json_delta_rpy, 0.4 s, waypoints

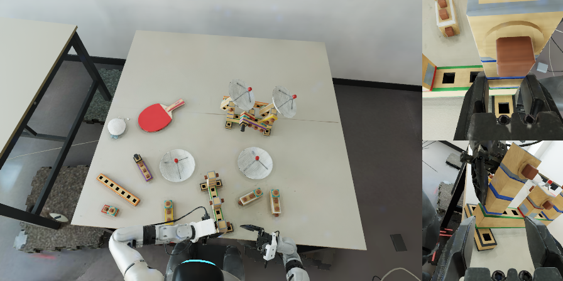R 191 -129 88, 20 98 -5, 86 -15 48, 50. L 208 -49 64, 23 -84 -49, -96 -27 1, 31. Camera 65 -12 1050, 47 2 -88, 6 -100 1

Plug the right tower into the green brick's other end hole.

{"right": {"position": {"x": 0.1, "y": -0.1, "z": 0.1}, "rotation": {"roll": -0.1, "pitch": 0.0, "yaw": 0.0}, "grip": 0.61}, "left": {"position": {"x": -2.0, "y": 3.9, "z": -8.4}, "rotation": {"roll": 2.0, "pitch": 0.9, "yaw": 0.3}, "grip": 0.00}}
